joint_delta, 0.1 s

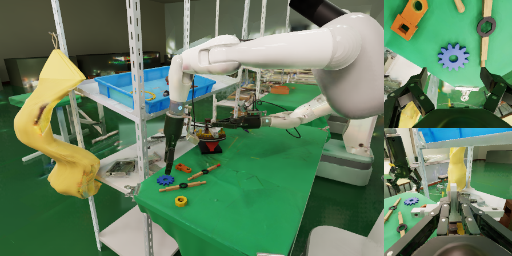R joints 25 -67 -32 76 -4 -33 -70, 449 12 166, 77 64 0, 64 -77 0, 10. L joints -117 63 100 -46 94 74 31, 509 328 58, 14 11 -98, -63 77 0, 93. Camera 2 988 551, 47 -81 -35, -86 -51 0

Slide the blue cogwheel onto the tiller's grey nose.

R502504500499501499503490 L522507500522503481511496
